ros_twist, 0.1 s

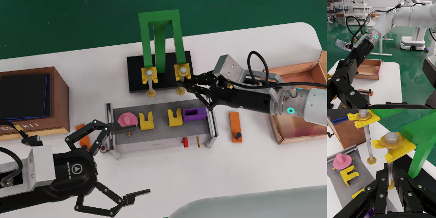R 586 -50 250, 44 76 -47, 87 -50 0, 8. L 359 47 462, 16 -98 -9, -99 -16 0, 103. Camera 253 27 980, 34 -3 -94, -8 -100 0

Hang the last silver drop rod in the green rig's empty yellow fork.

right_twist: {linear: {x: -0.005, y: -0.002, z: -0.049}, angular: {x: 0.00, y: 0.00, z: 0.00}}
right_gripper: {position: 0.000}
left_twist: {linear: {x: 0.000, y: 0.000, z: 0.000}, angular: {x: 0.00, y: 0.00, z: 0.00}}
left_gripper: {position: 0.103}
